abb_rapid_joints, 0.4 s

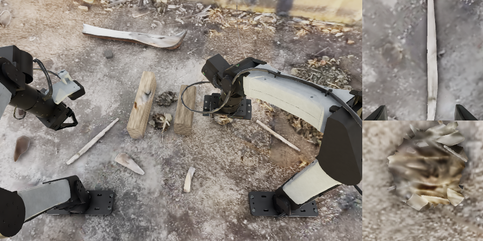R joints 36 96 70 -59 7 42, 269 -141 88, 15 -5 -99, -11 -99 3, 97. L joints 14 70 65 -77 11 53, 213 329 163, 17 -15 -97, -64 -77 1, 47. Camera -80 -6 711, 46 1 -89, 1 -100 -1
T_ROB_R: MoveAbsJ [36.1,95.7,70.4,-59.2,7.3,41.9], vmax, fine, tool0;
T_ROB_R: g_MoveTo 97.1;
T_ROB_L: MoveAbsJ [13.7,70.0,64.5,-76.7,10.9,52.6], vmax, fine, tool0;
T_ROB_L: g_MoveTo 46.8;

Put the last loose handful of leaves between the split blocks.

T_ROB_R: MoveAbsJ [35.8,94.0,70.2,-57.4,9.3,44.5], vmax, fine, tool0;
T_ROB_R: g_MoveTo 97.8;
T_ROB_L: g_MoveTo 46.1;
